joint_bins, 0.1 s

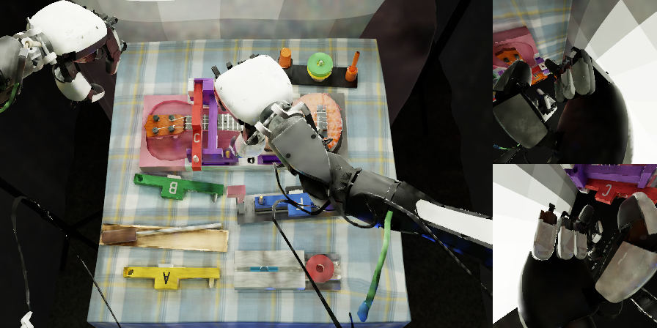R joints -16 -79 62 77 29 -133, 491 38 127, -5 65 -76, -93 -30 -20, 43, tips 40 109 71, 45 44 84, 26 79 3, 39 82 -12, 57 74 -22. L joints 16 -65 105 98 -31 -44, 569 244 123, -21 -45 -87, 91 -42 0, 25, tips 23 -99 80, 24 -51 84, 19 -76 14, 35 -76 4, 52 -75 -7. Camera 151 -9 869, 34 3 -94, 1 -100 -3

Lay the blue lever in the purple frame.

121 140 116 92 125 140 134 128 128 128 128 128 128 128 128 128 128 128 128 128 128 128 128 128 128 128 128 128 85 128 128 128 128 128 128 128 128 128 128 128 128 128 128 128
